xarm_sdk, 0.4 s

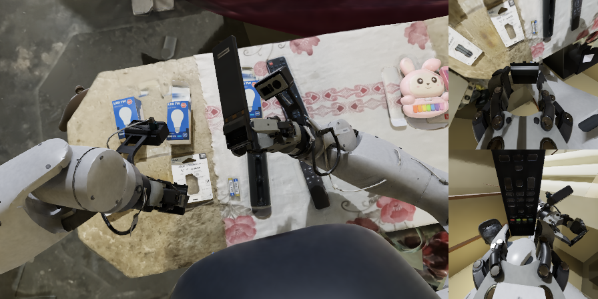R 361 -37 301, 7 75 66, 1 66 -75, 53. L 288 107 206, -7 -33 -94, -33 -89 33, 50. Camera 196 25 898, 23 -5 -97, -19 -98 0
right.set_servo_cartesian([361.1, -37.5, 301.0, -48.6, 2.3, -3.4])
right.set_gripper_position(376)
left.set_servo_cartesian([288.3, 107.4, 205.8, 160.8, -2.6, -19.2])
left.set_gripper_position(354)

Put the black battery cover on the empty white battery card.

right.set_servo_cartesian([361.1, -37.4, 301.2, -48.6, 2.2, -3.4])
right.set_gripper_position(87)
left.set_servo_cartesian([266.5, 127.6, 163.7, 168.6, -2.0, -23.8])
left.set_gripper_position(54)
